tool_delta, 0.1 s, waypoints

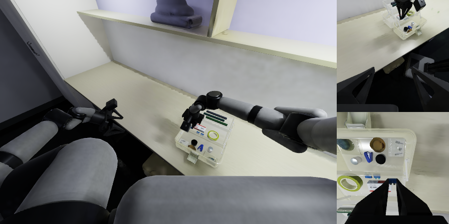R 129 569 456, 1 100 -1, -85 1 53, 17. L -231 483 401, 71 67 21, 32 -4 -95, 90. Base. Camera 683, 0 71 71, 100 0 0

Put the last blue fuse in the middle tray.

R500501506498501500487 L501500500500500501500 B500500500
